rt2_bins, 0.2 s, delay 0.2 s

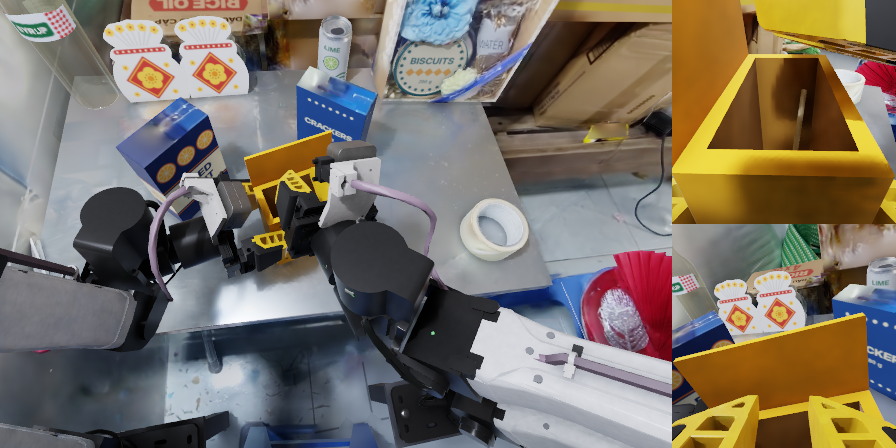R 279 -38 191, 95 26 -17, 21 -94 -25, 24. L 271 -2 119, 28 -96 -10, -96 -28 2, 56. Camera 59 -8 551, 40 -15 -91, -16 -98 9

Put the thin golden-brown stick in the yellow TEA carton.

0 128 128 156 141 117 127 186 128 128 128 128 128 128 131
